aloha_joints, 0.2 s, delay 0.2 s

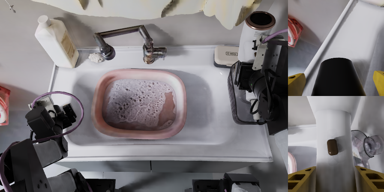R joints -1 58 59 -42 11 0, 301 -268 258, 73 -20 -65, -16 -98 12, 45. L joints 27 80 8 35 0 0, 266 364 25, 71 36 -61, 45 -89 -1, 85. Camera -2 2 760, 41 4 -91, 1 -100 -4
[0.470, 1.404, 0.143, 0.611, 0.001, 0.005, 0.91, -0.018, 1.020, 1.036, -0.741, 0.189, -0.002, 0.47]

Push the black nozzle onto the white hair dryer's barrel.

[0.479, 1.452, 0.118, 0.671, 0.008, 0.010, 0.91, -0.018, 1.020, 1.036, -0.741, 0.189, -0.002, 0.00]
